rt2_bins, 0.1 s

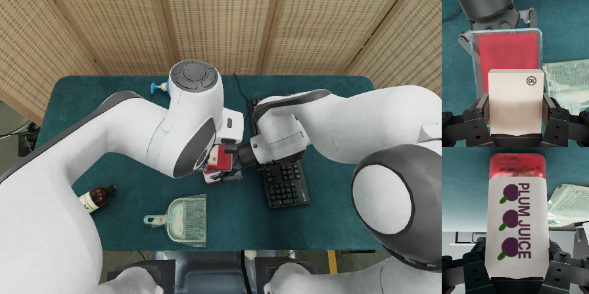R 371 -4 95, -21 88 -42, -97 -23 0, 51. L 367 14 253, 0 2 -100, -99 10 0, 50. Camera 142 -23 861, 37 -1 -93, -2 -100 0

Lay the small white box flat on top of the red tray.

0 128 128 128 128 128 128 220 128 128 128 127 128 128 104
